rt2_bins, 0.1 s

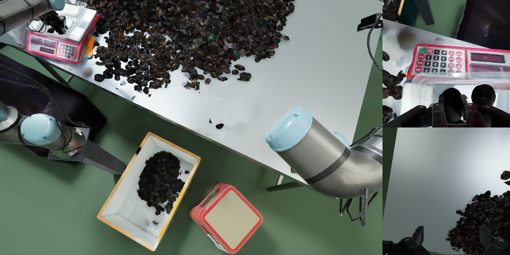R 375 -616 422, 47 2 -88, -2 100 1, 88. L 546 672 138, 0 0 -100, 13 99 0, 28. Camera -234 -26 1009, 33 1 -94, 7 -100 1

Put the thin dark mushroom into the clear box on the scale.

0 128 128 128 128 128 128 0 128 128 128 128 128 128 171
